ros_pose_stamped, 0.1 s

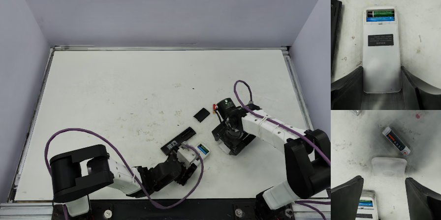R 242 -203 29, 19 -15 -97, -76 -65 -5, 62. L 170 -53 19, 58 -67 -47, -75 -66 0, 54. Camera -153 26 947, 51 0 -86, -1 -100 0
right_pose: {position: {x: 0.2425, y: -0.2034, z: 0.0294}, orientation: {x: 0.900, y: -0.418, z: 0.119, w: 0.029}}
right_gripper: {position: 0.0622}
left_pose: {position: {x: 0.1697, y: -0.0534, z: 0.0189}, orientation: {x: 0.781, y: -0.352, z: 0.470, w: 0.215}}
left_gripper: {position: 0.0537}

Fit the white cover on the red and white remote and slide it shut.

right_pose: {position: {x: 0.2437, y: -0.2046, z: 0.0294}, orientation: {x: 0.898, y: -0.421, z: 0.121, w: 0.030}}
right_gripper: {position: 0.0628}
left_pose: {position: {x: 0.1619, y: -0.0358, z: -0.0039}, orientation: {x: 0.795, y: -0.375, z: 0.438, w: 0.187}}
left_gripper: {position: 0.0204}
